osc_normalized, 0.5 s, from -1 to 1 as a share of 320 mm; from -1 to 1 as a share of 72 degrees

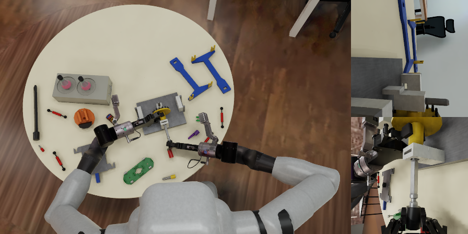R 332 3 65, 33 85 -41, 11 -47 -88, 22. L 463 37 66, 33 -91 -25, 5 -25 97, 24. Camera 63 -4 1176, 33 -2 -94, -11 -99 -2

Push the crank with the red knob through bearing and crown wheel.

[0.036, 0.006, 0.000, 0.000, 0.000, 0.000, 1.00, 0.001, 0.002, 0.000, 0.000, 0.000, 0.000, 0.42]
